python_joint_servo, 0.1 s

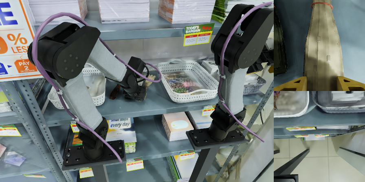R joints -80 70 73 -88 -28 -78, 106 -405 227, 47 -1 -88, -3 -100 -1, 93. L joints -41 79 30 -2 -6 -8, 255 31 51, 54 -33 -78, -52 -86 0, 24. Camera -348 139 521, 80 -13 -59, -16 -99 0
right.servo_j([-1.401, 1.216, 1.273, -1.533, -0.483, -1.356])
right.gripper.move(0.093)
left.servo_j([-0.714, 1.381, 0.515, -0.034, -0.108, -0.139])
left.gripper.move(0.024)

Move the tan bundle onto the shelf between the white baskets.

left.servo_j([-0.723, 1.431, 0.505, 0.018, -0.122, -0.144])
left.gripper.move(0.014)
